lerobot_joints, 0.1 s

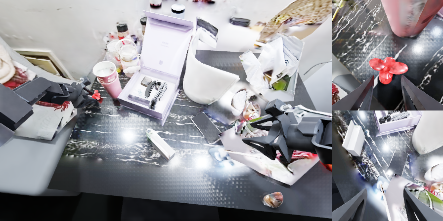R joints -11 75 51 -133 -52 -5 34, 368 -213 227, 40 50 -77, 79 -61 1, 56. L joints 45 -37 -58 28 10 -46 9, 638 384 21, 44 -40 -80, -82 -54 -18, 43. Torso joints 27. Base. Camera 219 25 614, 50 0 -87, -1 -100 0
{"right_j1.pos": -11.0, "right_j2.pos": 75.0, "right_j3.pos": 51.0, "right_j4.pos": -132.8, "right_j5.pos": -51.5, "right_j6.pos": -4.7, "right_j7.pos": 33.8, "right_grip.pos": 56, "left_j1.pos": 45.5, "left_j2.pos": -36.6, "left_j3.pos": -58.2, "left_j4.pos": 28.4, "left_j5.pos": 10.4, "left_j6.pos": -46.0, "left_j7.pos": 9.4, "left_grip.pos": 43, "t1.pos": 26.7, "forward.pos": 0.0, "left.pos": 0.0, "turn_left.pos": 0.0}

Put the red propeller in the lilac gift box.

{"right_j1.pos": -11.0, "right_j2.pos": 75.0, "right_j3.pos": 51.0, "right_j4.pos": -132.8, "right_j5.pos": -51.5, "right_j6.pos": -4.7, "right_j7.pos": 33.8, "right_grip.pos": 57, "left_j1.pos": 46.0, "left_j2.pos": -35.6, "left_j3.pos": -58.8, "left_j4.pos": 26.3, "left_j5.pos": 9.8, "left_j6.pos": -45.8, "left_j7.pos": 10.6, "left_grip.pos": 43, "t1.pos": 26.7, "forward.pos": 0.0, "left.pos": 0.0, "turn_left.pos": 0.0}
